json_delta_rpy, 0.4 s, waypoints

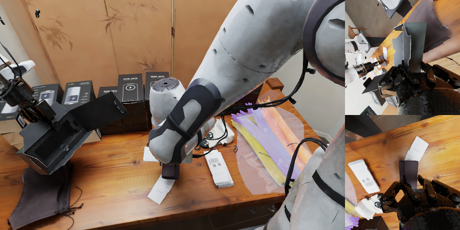R 317 -56 51, 0 0 -100, 20 98 0, 47. L 406 296 199, -26 -42 -87, 46 74 -50, 54. Camera -117 6 720, 70 -12 -70, -17 -99 0

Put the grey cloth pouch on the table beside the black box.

{"right": {"position": {"x": 12.4, "y": -47.0, "z": -1.2}, "rotation": {"roll": -0.1, "pitch": 0.0, "yaw": 16.9}, "grip": 0.08}, "left": {"grip": 0.16}}
